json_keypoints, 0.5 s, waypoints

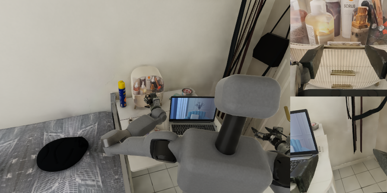R 416 -338 215, 92 25 -29, 25 -97 -3, 88. L 636 395 189, 91 37 -17, 37 -93 0, 65. Camera -441 213 1046, 77 16 -62, 20 -98 0
{"right": {"points": [305.3, -367.9, 250.6, 402.4, -285.6, 217.0, 429.6, -390.3, 213.7]}, "left": {"points": [526.8, 350.2, 209.3, 652.4, 355.0, 188.6, 620.4, 434.0, 188.5]}}

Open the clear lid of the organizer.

{"left": {"points": [485.7, 333.2, 231.3, 614.0, 330.6, 210.8, 576.9, 423.6, 210.7]}}
